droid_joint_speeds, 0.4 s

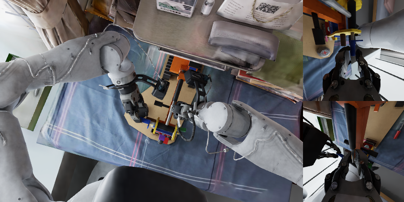R joints 35 -49 -36 -117 73 29 21, 356 -28 289, 11 55 -83, 10 -84 -54, 11. L joints -11 -56 23 -85 -44 -48 -73, 298 73 271, -61 -46 -64, -73 3 68, 15. Camera 218 8 1192, 16 4 -99, 27 -96 0

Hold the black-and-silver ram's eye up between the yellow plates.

[0.00, 0.00, 0.00, 0.00, 0.00, 0.00, 0.00, 1.00, 0.00, -0.02, 0.00, 0.01, 0.00, 0.01, 0.01, 1.00]
